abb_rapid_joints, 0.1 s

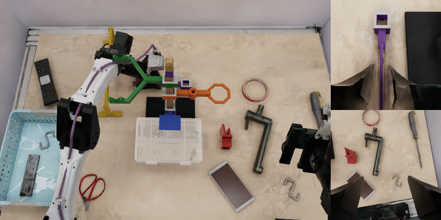R joints -3 45 63 -60 4 4, 206 -325 259, 74 -11 -66, -15 -99 0, 88. L joints -15 155 137 -50 57 65, 518 39 27, -2 -86 -50, -100 3 0, 27. Camera -7 1 983, 40 2 -92, 0 -100 -2
T_ROB_R: MoveAbsJ [-2.6,44.5,63.4,-59.9,4.2,3.8], vmax, fine, tool0;
T_ROB_R: g_MoveTo 88.3;
T_ROB_L: MoveAbsJ [-14.7,155.4,137.1,-49.8,57.2,65.0], vmax, fine, tool0;
T_ROB_L: g_MoveTo 26.6;

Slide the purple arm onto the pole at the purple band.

T_ROB_R: g_MoveTo 88.6;
T_ROB_L: MoveAbsJ [-14.6,156.1,137.8,-50.3,57.3,65.2], vmax, fine, tool0;
T_ROB_L: g_MoveTo 26.3;
